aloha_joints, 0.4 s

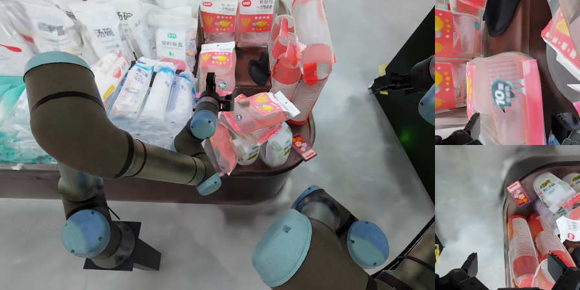R joints 45 -127 111 -95 -71 -40, 371 -440 538, 47 1 -88, 1 100 1, 87. L joints 28 -70 127 -195 -39 -127, 562 61 326, 90 -5 -42, -43 -3 -90, 88. Camera -120 27 1046, 50 1 -86, 4 -100 1
[0.495, -1.222, 2.208, -3.406, -0.681, -2.214, 1.00, 0.787, -2.222, 1.936, -1.653, -1.235, -0.695, 1.00]

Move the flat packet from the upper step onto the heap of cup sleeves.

[0.542, -1.169, 2.169, -3.491, -0.757, -2.119, 1.00, 0.787, -2.222, 1.936, -1.653, -1.235, -0.695, 1.00]
